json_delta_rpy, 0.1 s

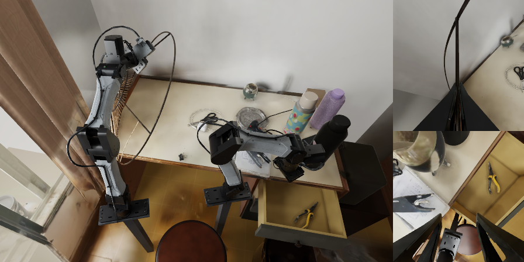R 3 -470 123, 18 -25 -95, -95 -29 -10, 61. L 484 46 437, 77 -58 -26, -60 -52 -61, 6. Camera -388 -13 969, 62 -11 -78, -17 -98 0

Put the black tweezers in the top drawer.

{"right": {"position": {"x": 5.5, "y": 2.8, "z": 3.4}, "rotation": {"roll": 0.1, "pitch": -0.3, "yaw": -0.6}, "grip": 0.63}, "left": {"grip": 0.00}}
